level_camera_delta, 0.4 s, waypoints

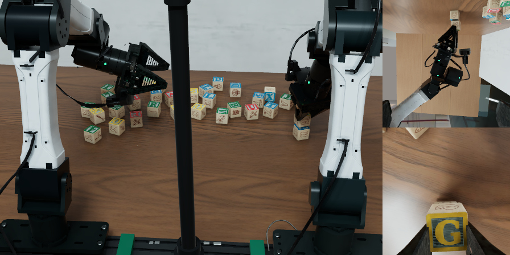R 278 630 1016, -9 94 33, 96 -1 30, 30. L -62 502 978, 96 29 -1, 0 2 100, 93. Camera 695, 0 55 84, 100 0 0

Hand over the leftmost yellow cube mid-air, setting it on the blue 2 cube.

R498505495497499500489 L500500500500500500501
